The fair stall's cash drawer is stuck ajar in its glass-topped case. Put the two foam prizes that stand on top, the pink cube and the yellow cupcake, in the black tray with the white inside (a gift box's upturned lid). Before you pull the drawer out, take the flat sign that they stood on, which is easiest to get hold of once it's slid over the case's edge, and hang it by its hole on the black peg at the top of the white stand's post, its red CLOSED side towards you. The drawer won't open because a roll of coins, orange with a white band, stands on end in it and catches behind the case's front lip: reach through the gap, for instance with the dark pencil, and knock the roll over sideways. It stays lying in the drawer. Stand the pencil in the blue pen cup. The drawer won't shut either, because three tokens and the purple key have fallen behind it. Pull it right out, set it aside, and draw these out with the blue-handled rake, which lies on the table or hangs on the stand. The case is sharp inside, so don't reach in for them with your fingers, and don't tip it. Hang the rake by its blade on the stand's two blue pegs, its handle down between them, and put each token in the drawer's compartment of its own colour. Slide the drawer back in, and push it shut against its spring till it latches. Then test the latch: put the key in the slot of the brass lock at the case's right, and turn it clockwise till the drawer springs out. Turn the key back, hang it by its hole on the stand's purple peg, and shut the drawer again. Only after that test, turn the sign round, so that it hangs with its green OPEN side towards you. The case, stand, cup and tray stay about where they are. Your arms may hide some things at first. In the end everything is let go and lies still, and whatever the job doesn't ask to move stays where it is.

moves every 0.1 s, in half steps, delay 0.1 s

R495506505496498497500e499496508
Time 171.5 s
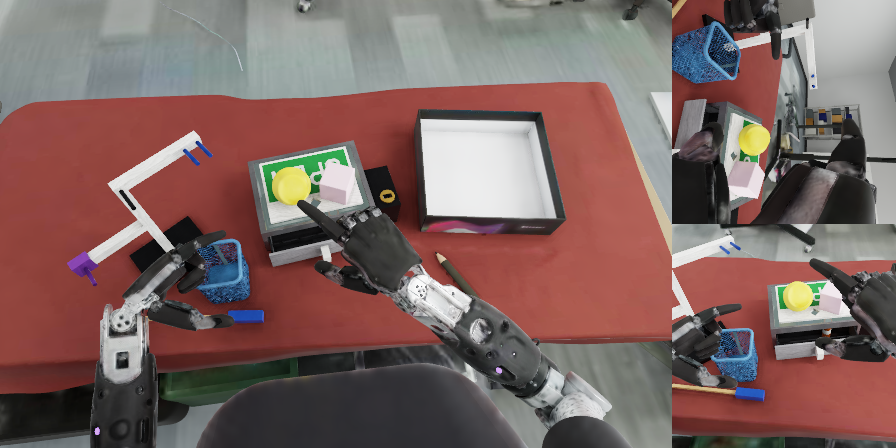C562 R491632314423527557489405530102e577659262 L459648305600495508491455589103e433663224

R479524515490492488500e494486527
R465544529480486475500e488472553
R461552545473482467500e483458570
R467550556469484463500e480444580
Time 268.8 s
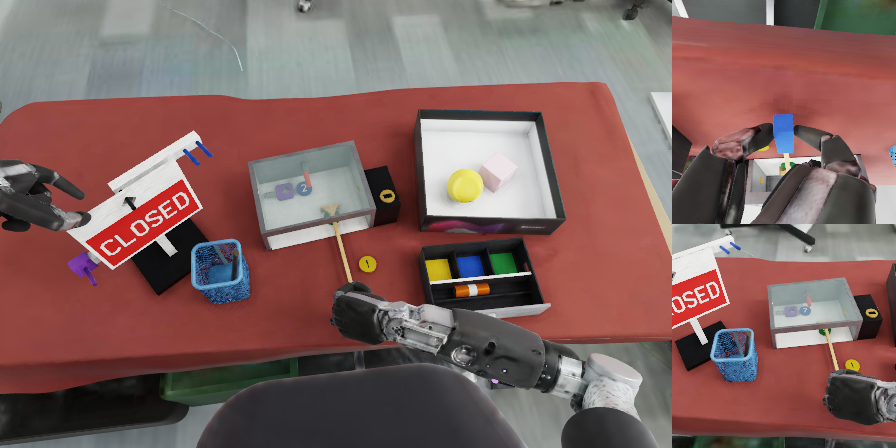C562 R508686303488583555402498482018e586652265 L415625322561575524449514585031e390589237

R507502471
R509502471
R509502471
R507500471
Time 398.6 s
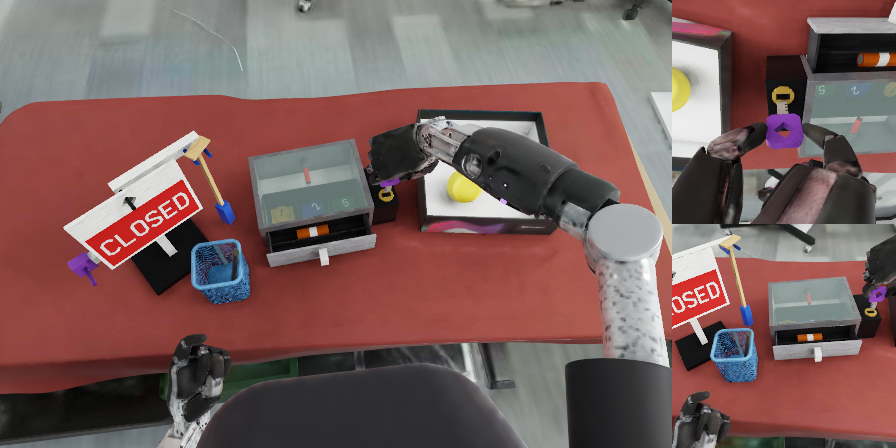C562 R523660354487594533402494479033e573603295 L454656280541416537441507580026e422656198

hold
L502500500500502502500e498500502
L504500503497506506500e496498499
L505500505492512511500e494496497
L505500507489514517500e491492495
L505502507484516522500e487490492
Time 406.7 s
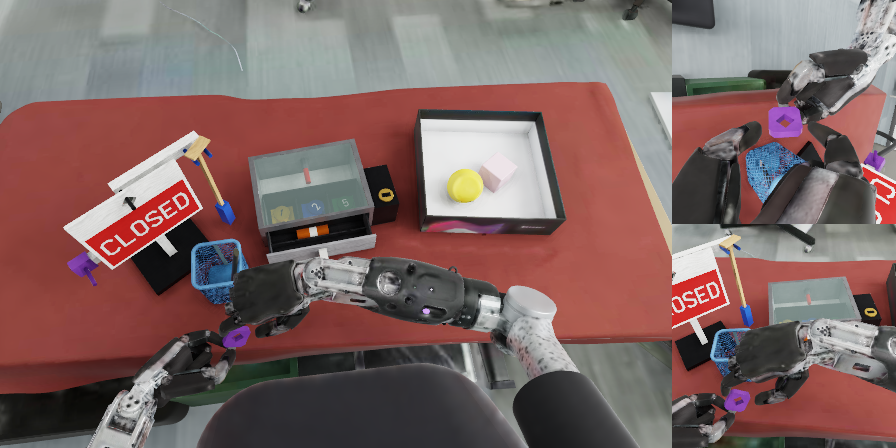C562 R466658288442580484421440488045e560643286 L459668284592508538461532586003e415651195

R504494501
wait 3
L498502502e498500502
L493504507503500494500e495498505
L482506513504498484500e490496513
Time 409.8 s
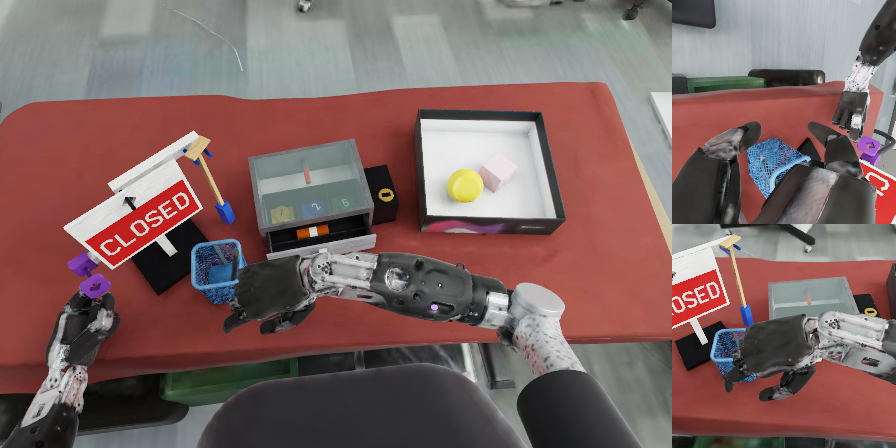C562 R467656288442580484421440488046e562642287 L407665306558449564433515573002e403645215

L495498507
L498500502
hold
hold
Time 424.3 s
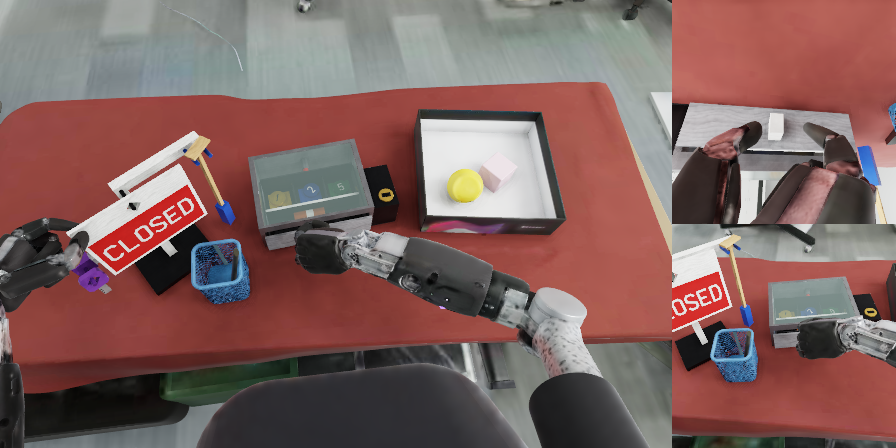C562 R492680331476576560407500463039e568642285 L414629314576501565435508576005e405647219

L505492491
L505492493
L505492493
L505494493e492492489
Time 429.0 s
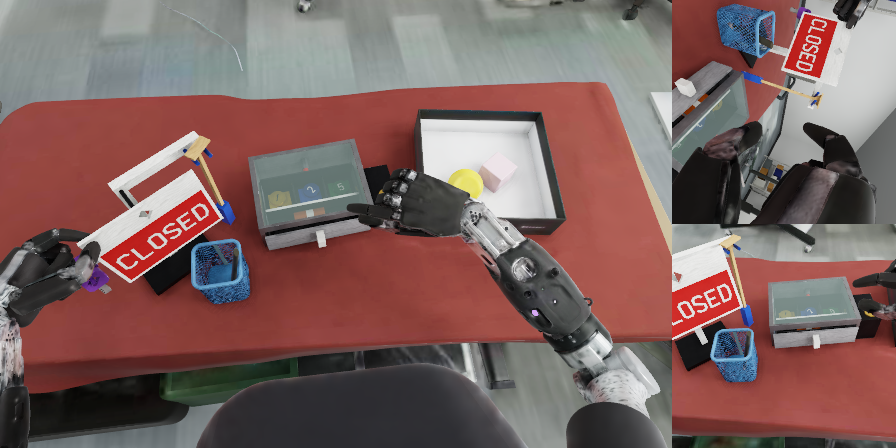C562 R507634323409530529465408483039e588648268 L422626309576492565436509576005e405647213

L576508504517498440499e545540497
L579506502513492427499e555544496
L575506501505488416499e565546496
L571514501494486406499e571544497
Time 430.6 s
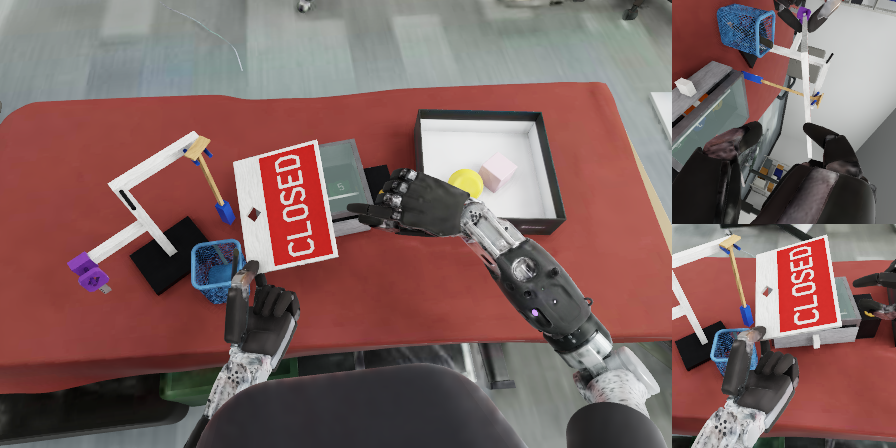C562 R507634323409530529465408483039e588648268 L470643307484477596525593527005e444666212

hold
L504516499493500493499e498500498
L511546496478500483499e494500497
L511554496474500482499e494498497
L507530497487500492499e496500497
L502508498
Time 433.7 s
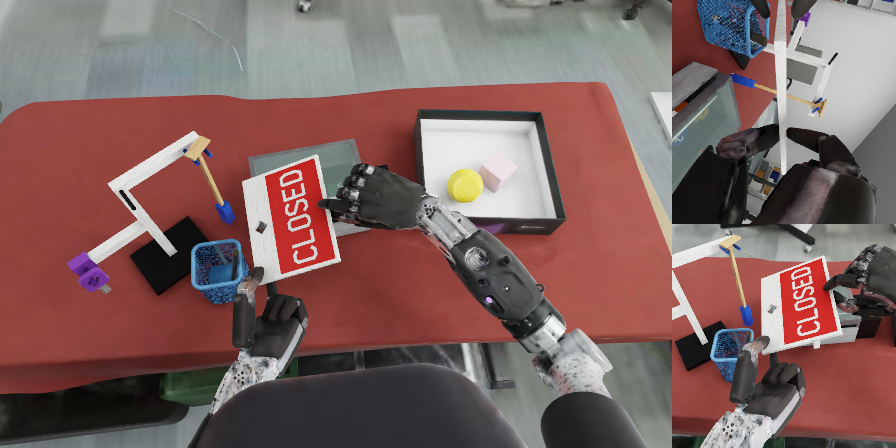C562 R494638328408527528467407482004e576650274 L472651307481491598535593515024e443666211

hold
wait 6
L502502484e496498485
L507504455e495494457
L506506446e494492448
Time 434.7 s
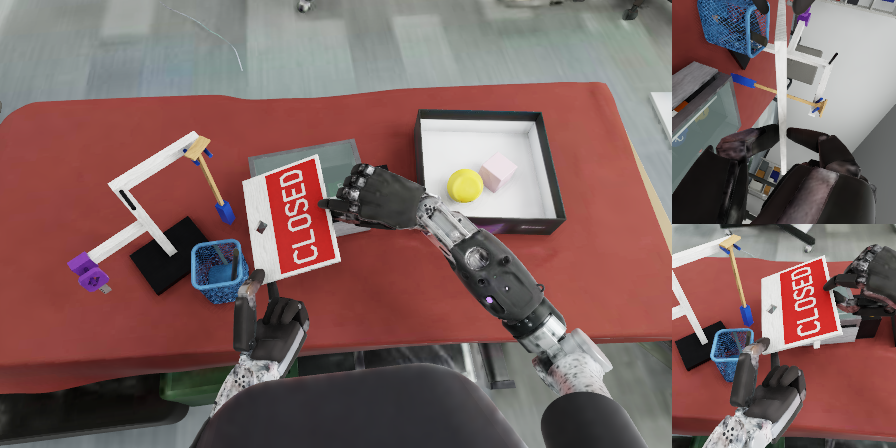C562 R494638328408527528467407482005e576650274 L473651304482491598535593515026e443665210

L503506470e496494471
L499502492
hold
hold
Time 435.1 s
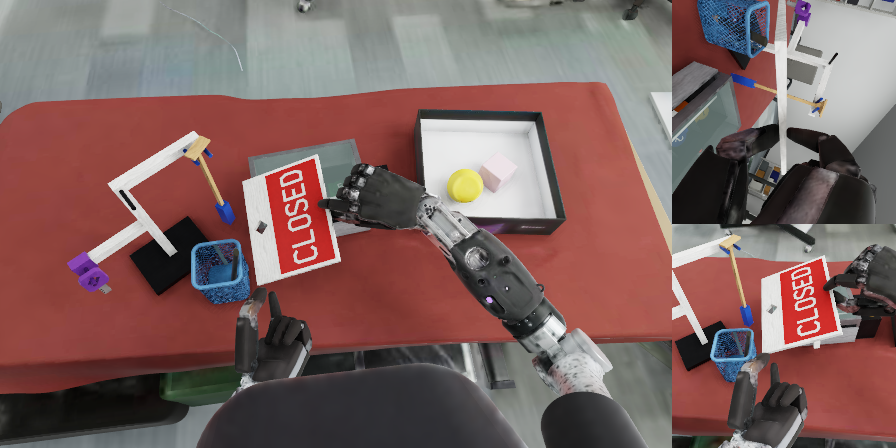C562 R494638328408527528467407482005e576650274 L473652299482491598535593515026e442664204

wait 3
L494500497505500505500e493498493
L484504487520500515500e483492477
L481508479527500522500e475486464
L487514478517502519500e481488469
L496510489507502509500e492494485
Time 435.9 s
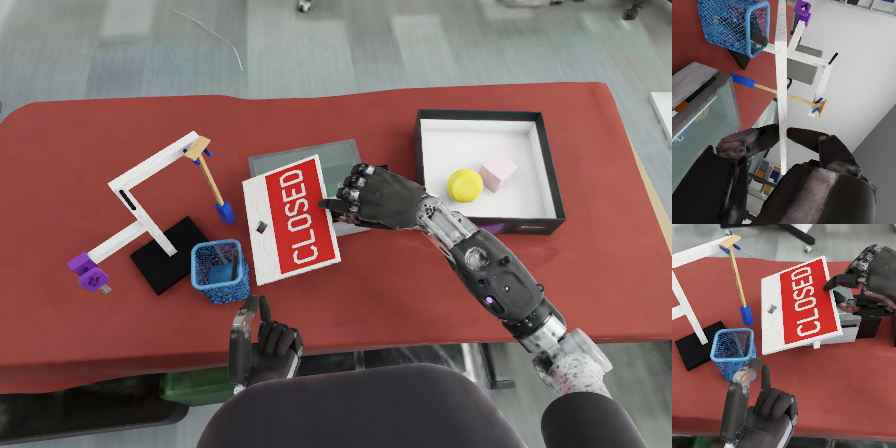C562 R494638328408527528467407482005e576650274 L470651296483475595525593529026e439663200

L498506498
hold
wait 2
L498500502504500503500e498500502
L489494504513500510500e487498504
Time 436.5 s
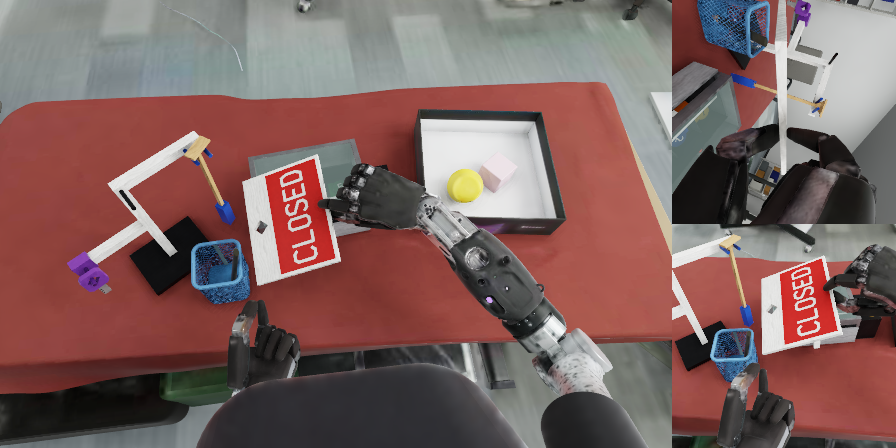C562 R494638328408527528467407482005e576650274 L470652295484472595522593531026e437662198

L476486509523500522500e472496508
L468478511535502534500e460492512
L464470509544504543500e451488517
L467466507549508548500e442484519
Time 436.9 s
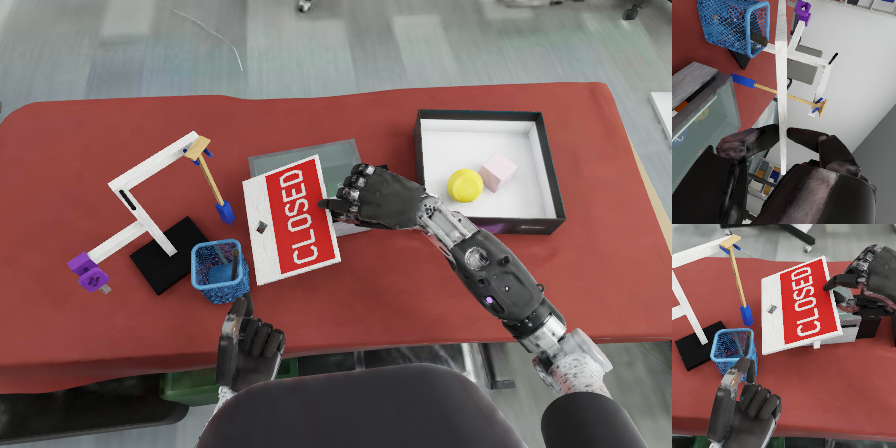C562 R494638328408527528467407482005e576650274 L465648296492451587506587550026e432661200

L471466502553516553500e438480523
L474470496554522557500e436474523
L477474492552526559500e438470525
L481482489546530558500e439468525
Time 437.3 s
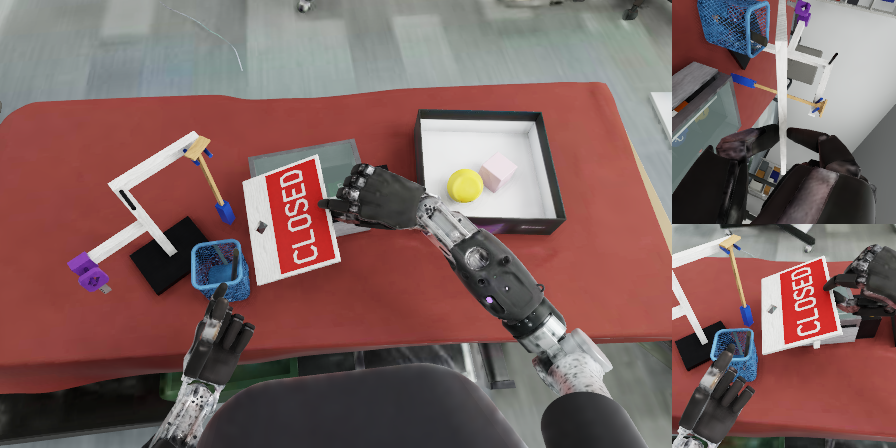C562 R494638328408527528467407482005e576650274 L459641295527424559486558580026e419656204

L482490485540532555500e444464524
L480496485533532552500e450464523
L477500488526530544500e457466520
L477502490519524537500e465470517
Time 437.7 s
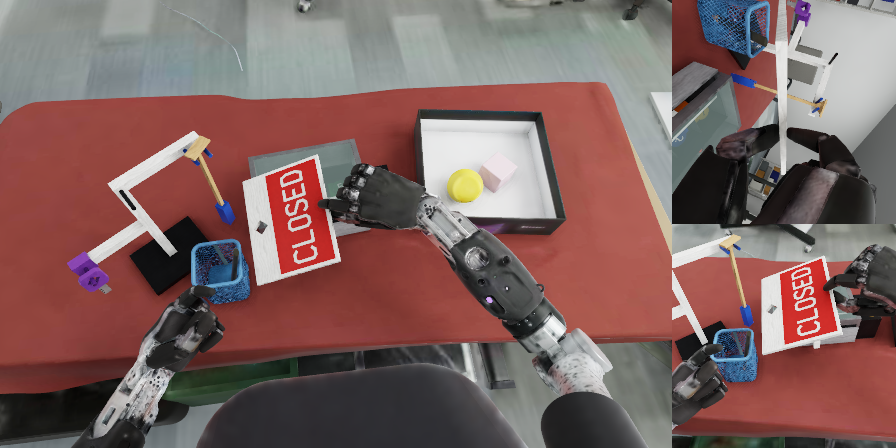C562 R494638328408527528467407482005e576650274 L456640292567431526491528596026e409650208

L481502493512518528500e474478512
L488500496508510515500e487486508
L496498501503504507500e495494505
hold
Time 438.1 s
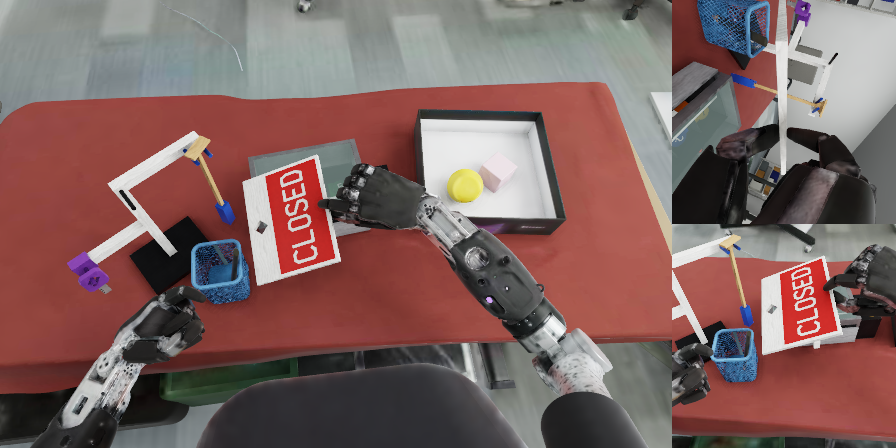C562 R494638328408527528467407482005e576650274 L453640290580441513498520598026e404645210

hold
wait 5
R500500498498500502500e500502498
R497504493491502507500e497508491
R494506485480504513500e495518481
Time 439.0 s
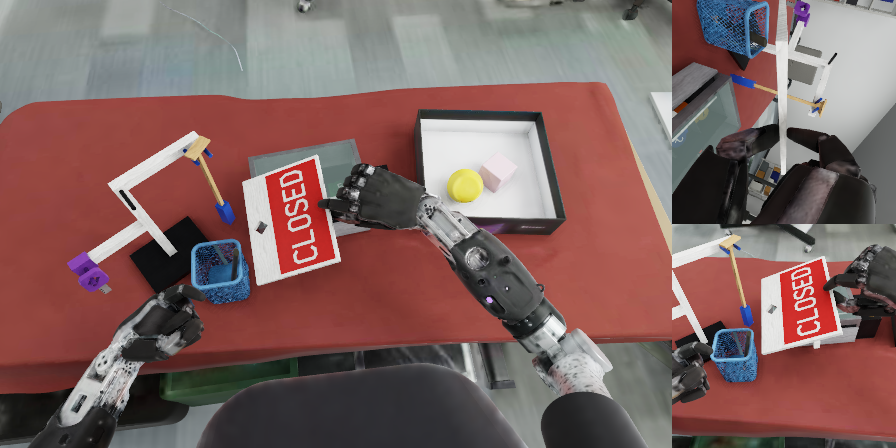C562 R494638328408527528468407484005e576651274 L453640290580442512499519598026e404645210

R493508479471504518500e492526472
R494510475462506523500e491532464
R493512469451506527500e489536456
R495514465445504530500e488540448
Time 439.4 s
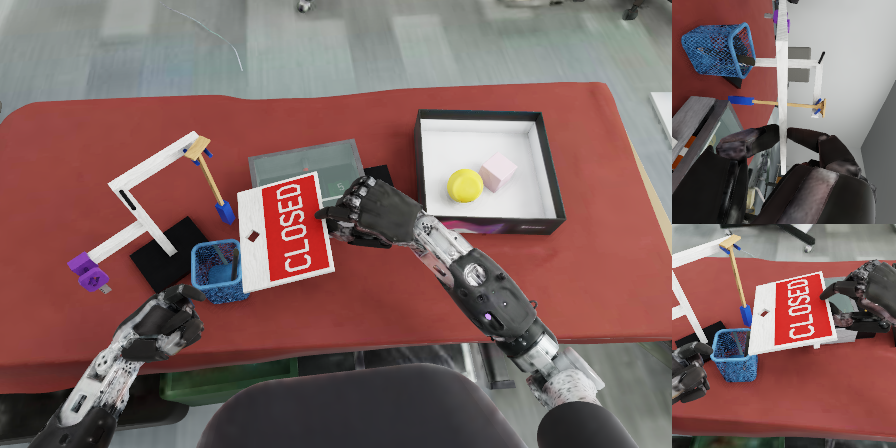C562 R492640323405520525482402508005e575656268 L453640290580442512499519598026e404645210

R498514463439504531500e485540439
R500514460432502532500e484538433
R505514456428500533500e483536427
R507514455428496533500e480532422
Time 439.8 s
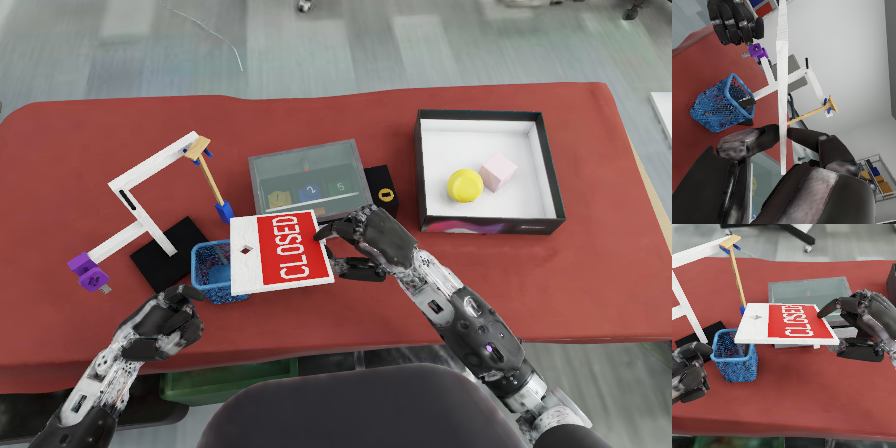C562 R492643315402508520504416554005e571664255 L453640290580442512499519598026e404645210

R509510453428492535500e478526420
R513504453428490535500e478522420
R515498454432486536500e476516421
R517492454437484539500e475510423
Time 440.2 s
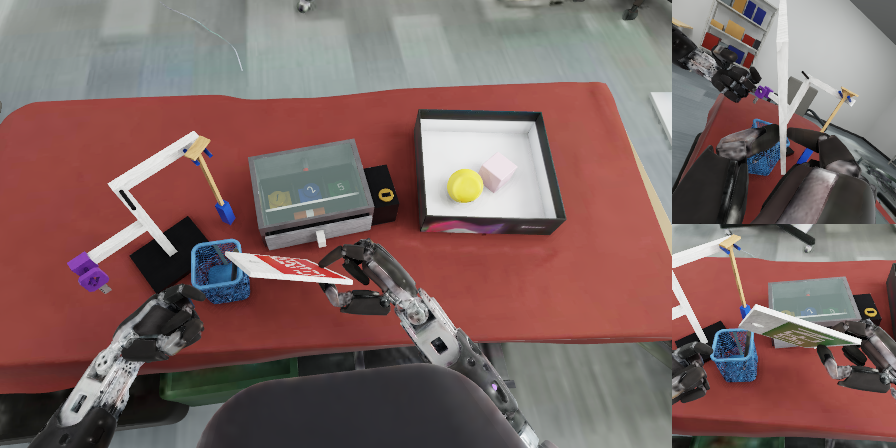C562 R494645305401491513515459590005e567669239 L453640290580442512499519598026e404645210

R519488456446484538500e475504427
R522484461452484537500e476500434
R524482465458484536500e479498442
R523482471467486531500e481496451
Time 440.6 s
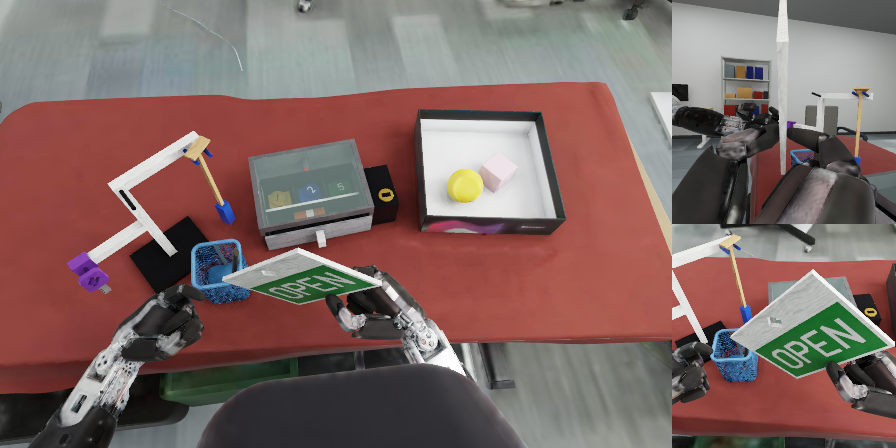C562 R498642296406468508508501600005e562670225 L453640290580442512499519598026e404645210

R520484477476488527500e482496461
R517488484483492520500e486496472
R511492492490496511500e493496483
R505496497e497498493
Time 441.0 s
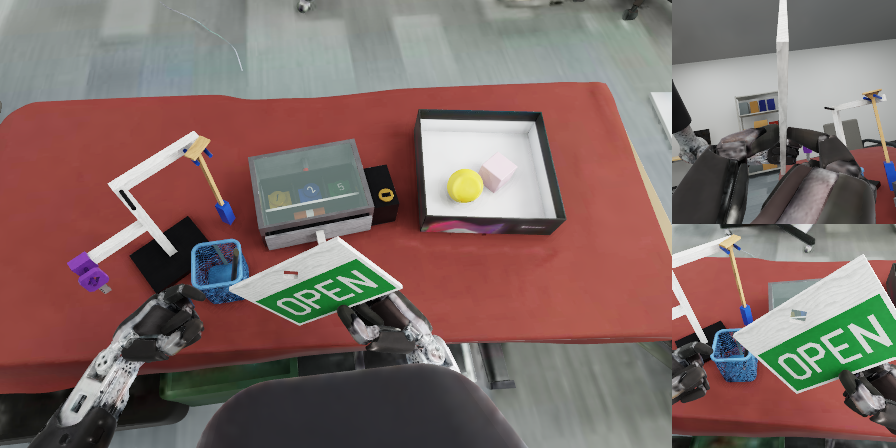C562 R501639292412454507499518598005e559669217 L453640290580442512499519598026e404645210

hold
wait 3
L525484506e513514506
L575452515500500498500e535536522
L585438515e542540527
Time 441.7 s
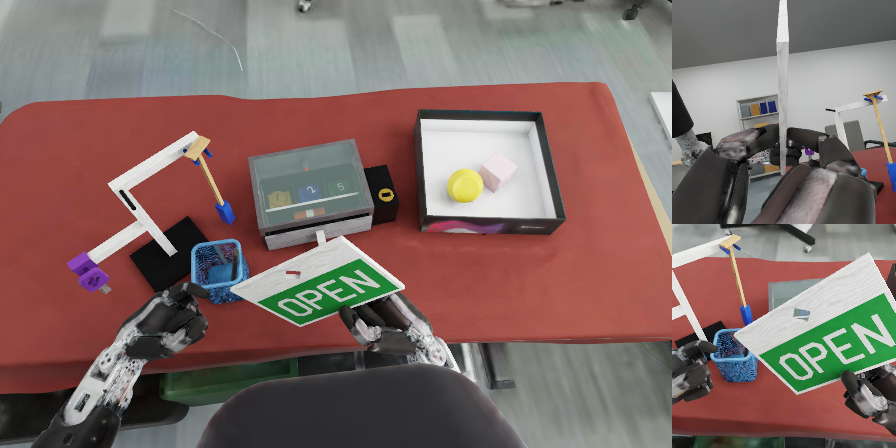C562 R502639292412453507498519598005e559669217 L457638292581443514498520598026e405647211

L544462503505502495500e524522516
L510488500
hold
hold
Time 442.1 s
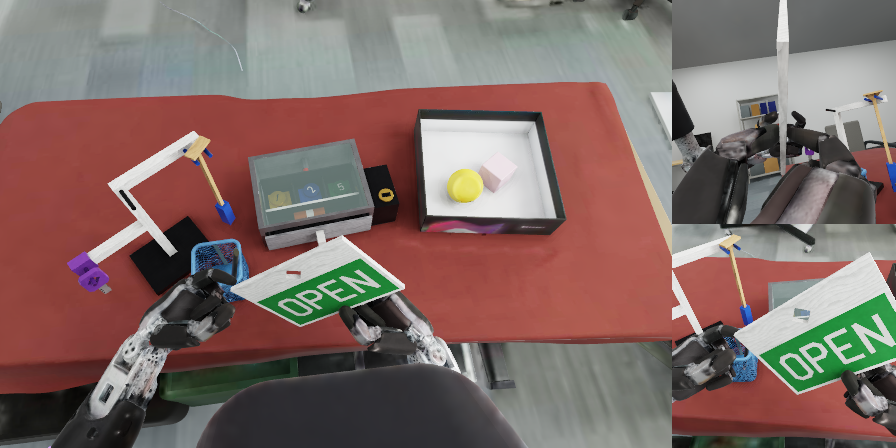C562 R502639292412453507498519598005e559669217 L465632293580441512499519598026e410651214

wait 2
L514492500e503502505
L536476503500498500500e507506517
L540470504e509508520
L522482501e506504511
L506496499
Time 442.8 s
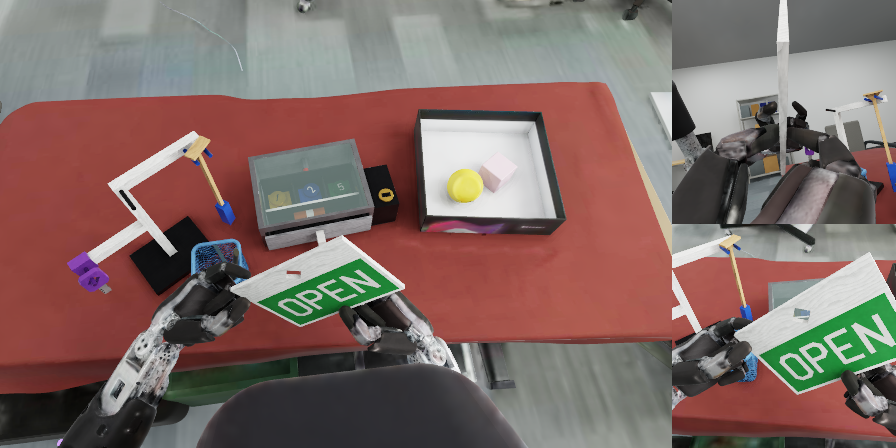C562 R502639292412453507498519598005e559669217 L470628294580441513498519598026e411652217

hold
hold
hold
L500500500498500502470
L500500500498500502470
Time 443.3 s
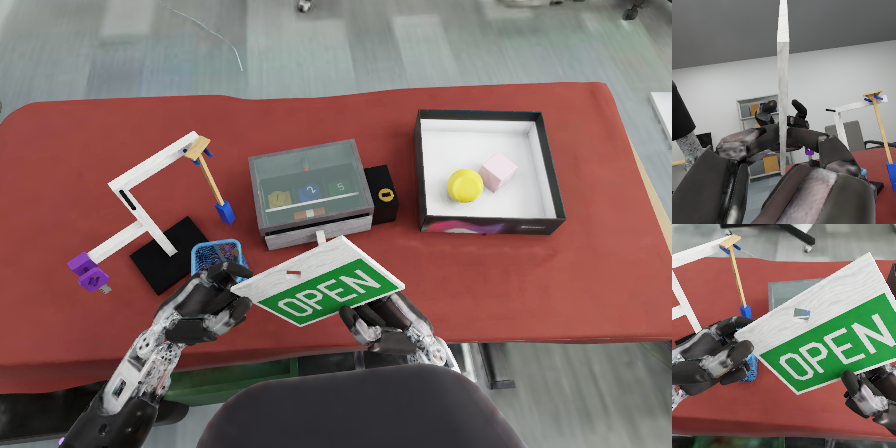C562 R502639292412453507498519598005e559669217 L471627294580441513498519598017e411653217

hold
hold
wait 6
R500500500500500500532
R500500500500500500532
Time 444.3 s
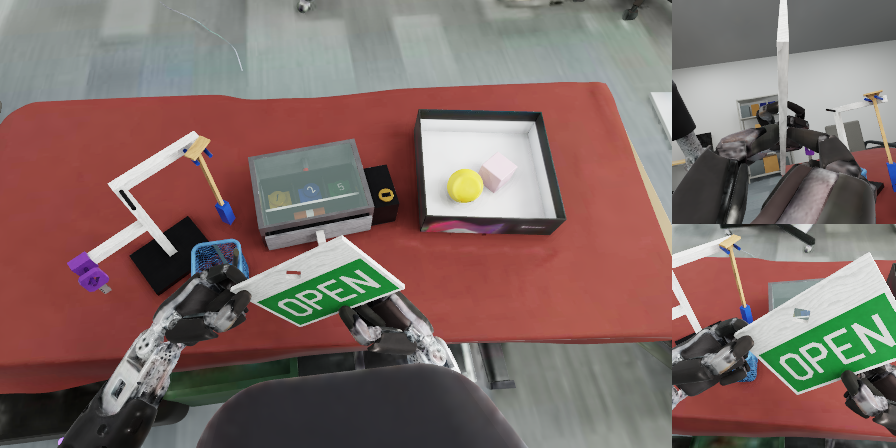C562 R502639292412453507498519598007e559669217 L471627293580442513498519598005e411652217

R500500500500500500518
R500500500500500500506
hold
hold
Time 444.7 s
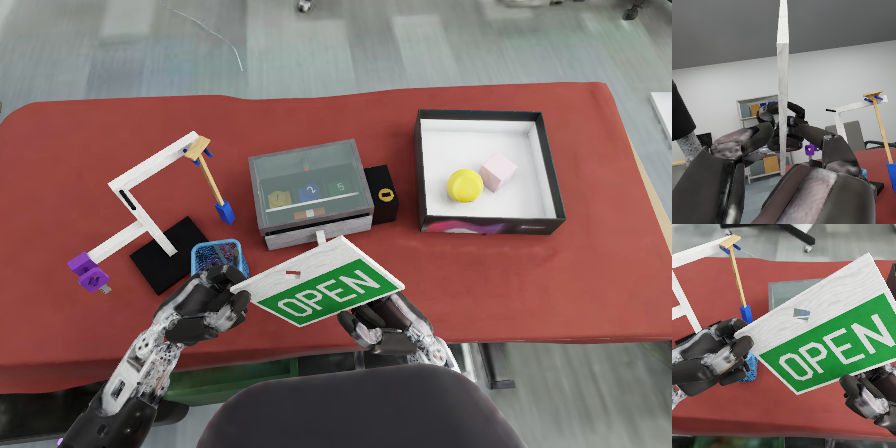C562 R502639292412453507498518598025e559669216 L471628294580442513498519598005e411652217

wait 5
R514508498e509498495
R541522496e523494485
R547526495e525492482
R525516498e514496490
R506506501
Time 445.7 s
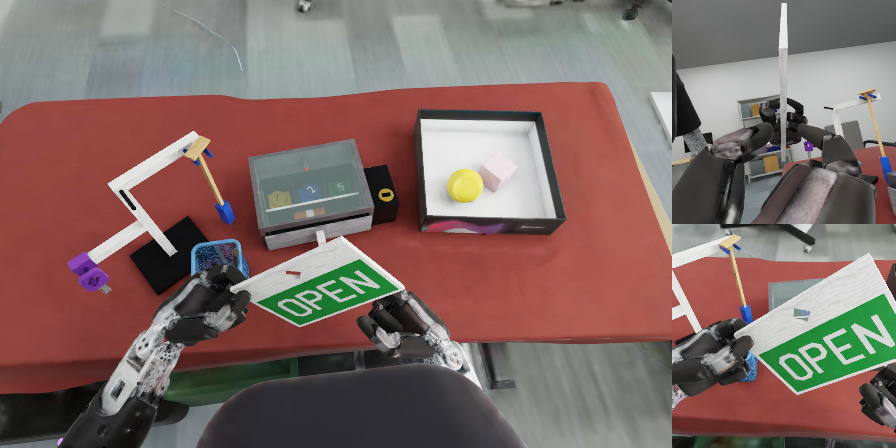C562 R508642291412453507498518598025e562668214 L471628294580442513498519598005e411652217

hold
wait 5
L489496506503496505499e500500500
L460488522511486522499e496496501
L425476541516472539499e492494501
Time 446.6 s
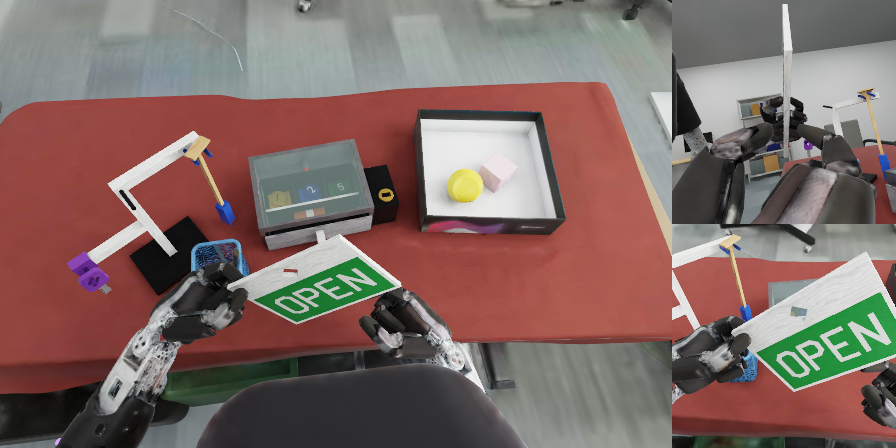C562 R509643291412453507498519598025e563668214 L469627295582445514494517598005e411652217

L397466549519460547499e488490500
L386460545517454547499e488490500
L394462534512456540499e490490500
L428472519506472525499e492494501
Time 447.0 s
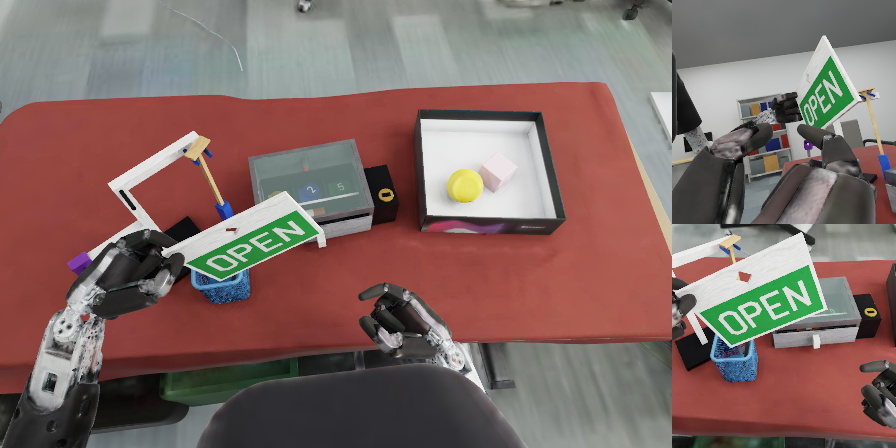C562 R509643291412453507498519598025e563668214 L448620304589471535463499593005e409651217

L471486506503490509499e496496501
L496496501
hold
hold
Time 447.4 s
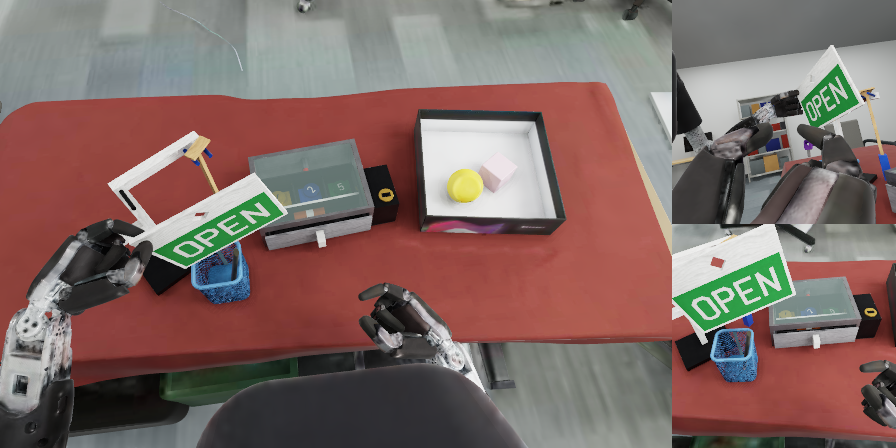C562 R509643291412453507498519598025e563668214 L441618306588477542455494589005e408650217

hold
L456520511488484510499e493494491
L367556524469454528499e484484473
L341564518465446529499e481482467
L415534503482472513499e491490480
L480510499495494503499
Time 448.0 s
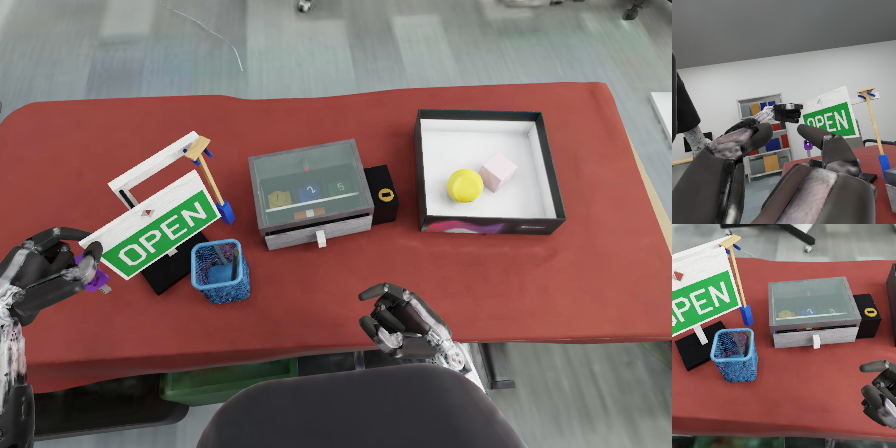C562 R509643291412453507498519598025e563668214 L420626309575498566434500575005e406648213

hold
hold
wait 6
L490502511e497498510
L473508532502498500499e494496527
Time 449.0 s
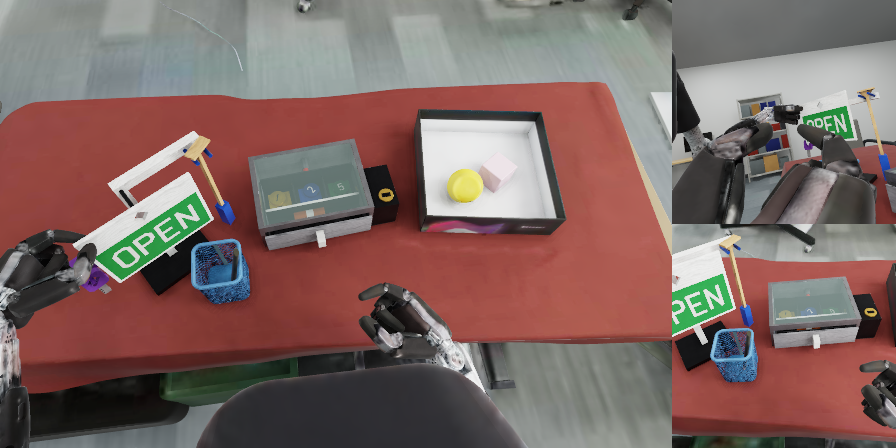C562 R509643291412453507498519598025e563668214 L418628309574500567433500574005e405647213

L462508547506498503499e492492541
L470506540506500503499e495494536
L487500518e497496518
L499496506
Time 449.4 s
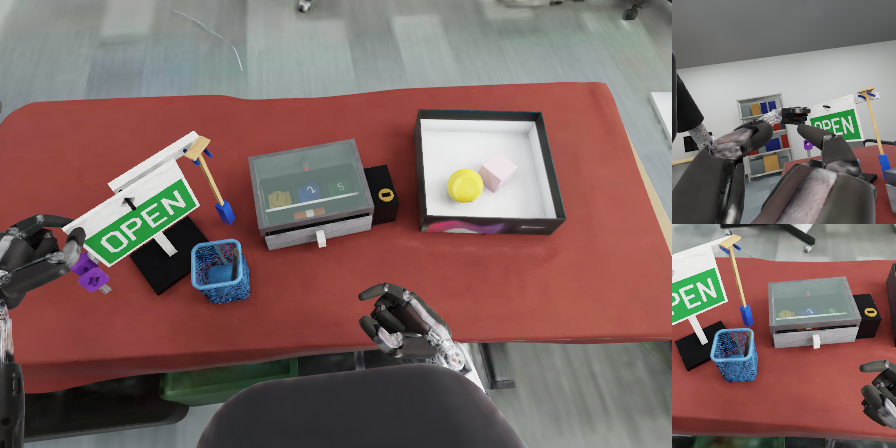C562 R509643291412453507498519598025e563668214 L412630316573499568432498573005e404646219

L504496503
L504498501
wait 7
L500502500500498500534
L500504500500498500534
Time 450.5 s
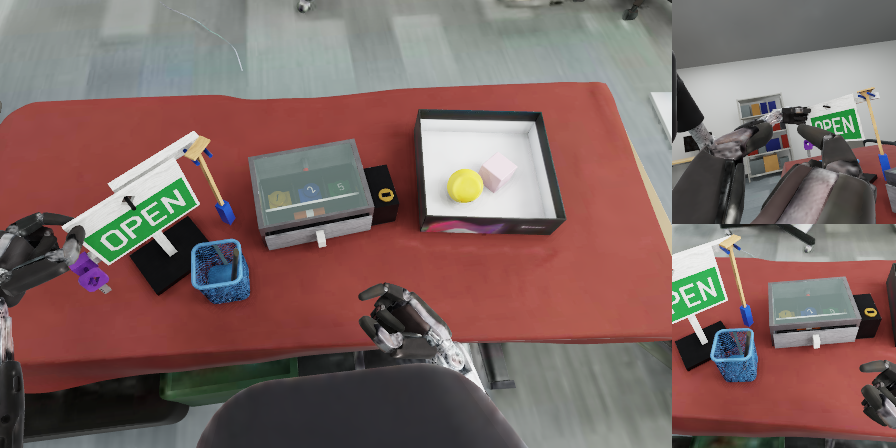C562 R509643291412453507498519598025e563668214 L412629317573499568432497573008e404646219

L500508500500500500519
L500510498500498502506
L498510498
L498506500
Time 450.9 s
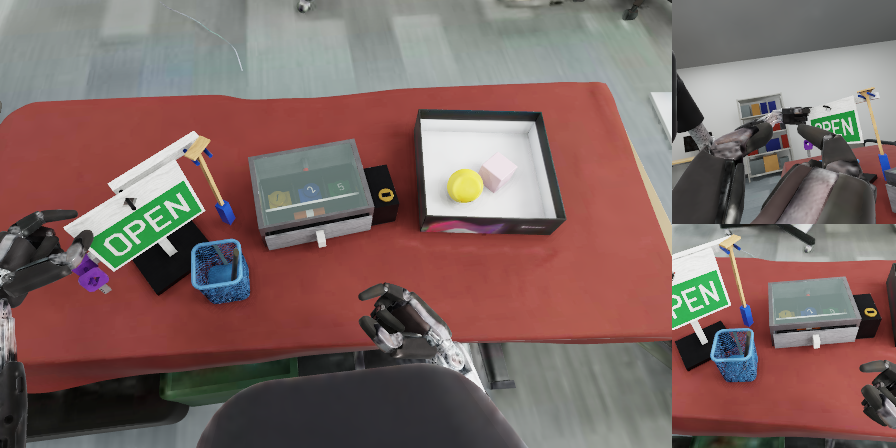C562 R509643291412453507498519598025e563668214 L412630317573499568432496573029e405647219

L498504500
L498504500
hold
hold
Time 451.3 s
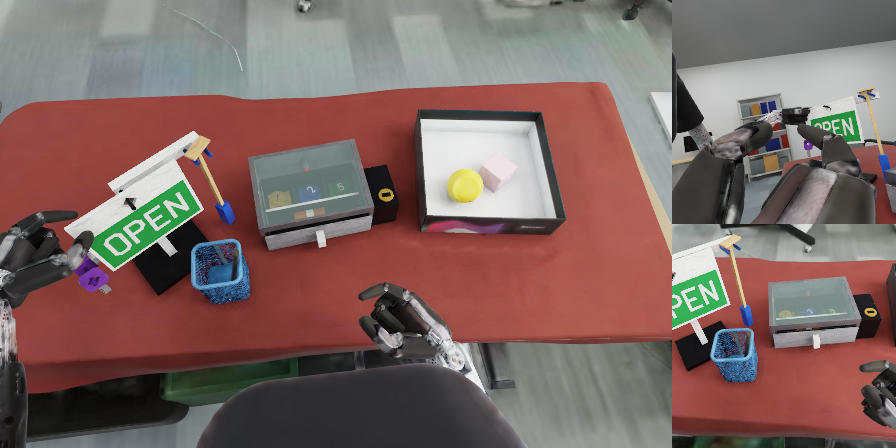C562 R509643291412453507498519598025e563668214 L412630317573499568432496573029e404646218

hold
L473504478e497496481
L429504436e488486446
L418500425e487482437
L456502459e493488467
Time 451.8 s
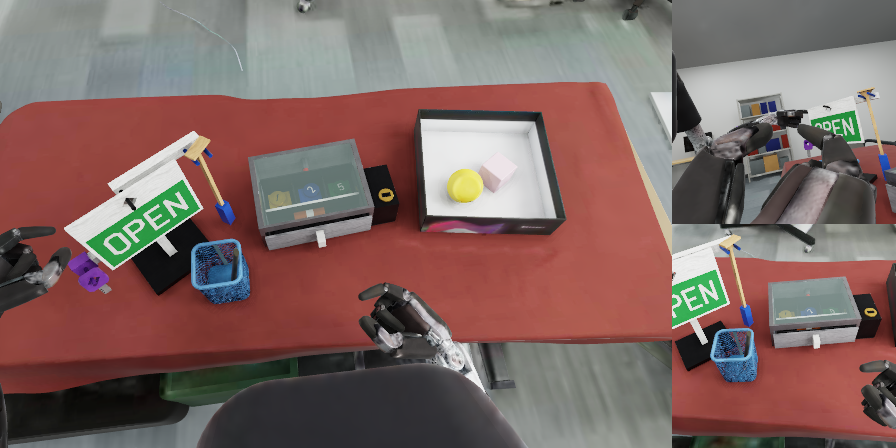C562 R509643291412453507498519598025e563668214 L404631309573499568432496573029e404645213

L489500490
hold
hold
hold
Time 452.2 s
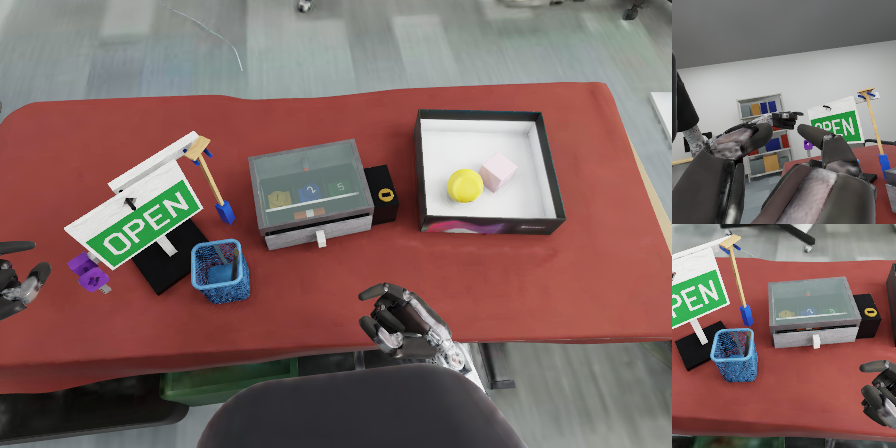C562 R509643291412453507498519598025e563668214 L400631306573500569431497572029e403644209

hold
hold
hold
hold
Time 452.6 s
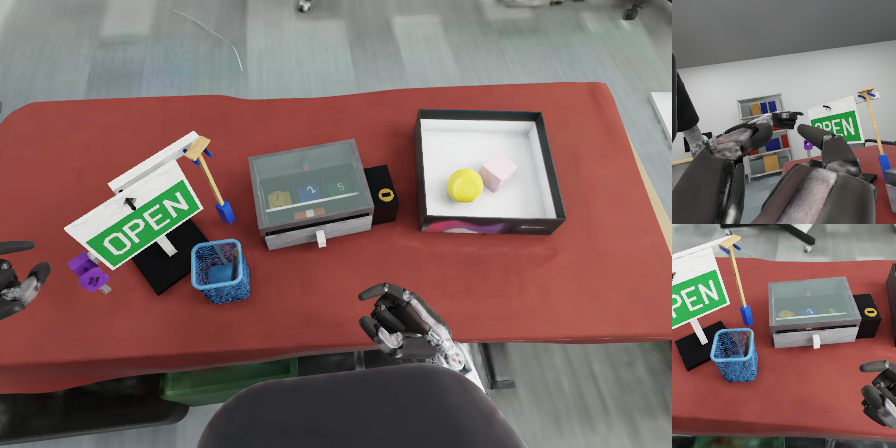C562 R509643291412453507498519598025e563668214 L400631306573499569431496573029e403644209

hold
hold
hold
hold
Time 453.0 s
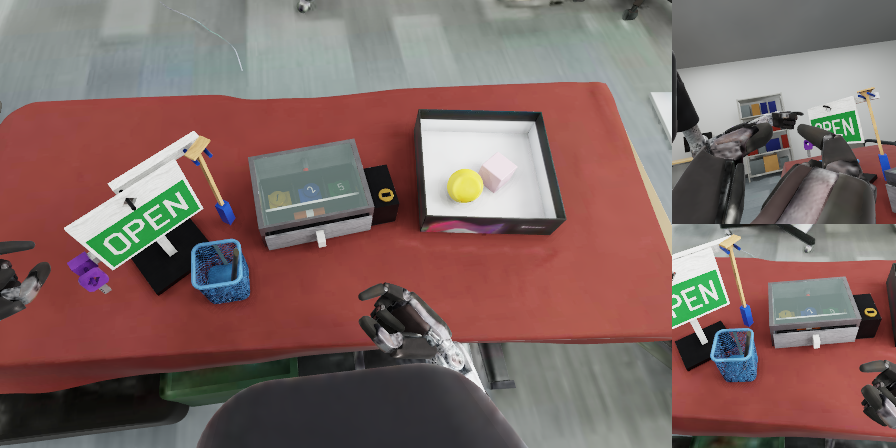C562 R509643291412453507498519598025e563668214 L400631306573499569431496573029e403644209

hold
hold
hold
hold
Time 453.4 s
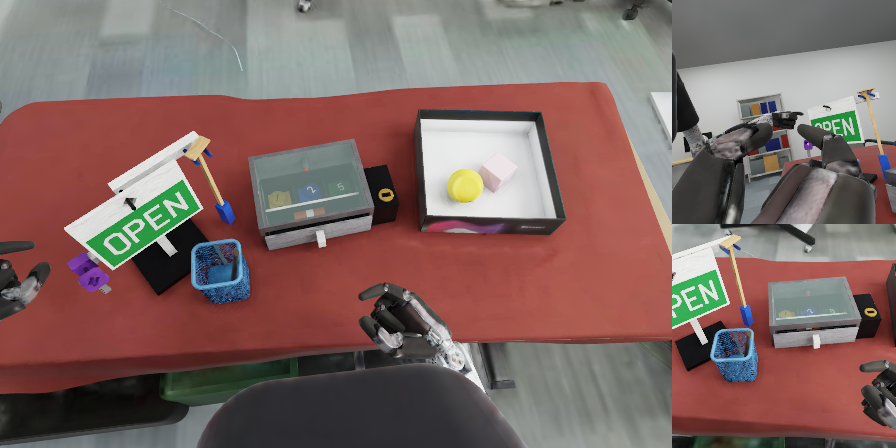C562 R509643291412453507498519598025e563668214 L400631306573499569431496573029e403644209

done
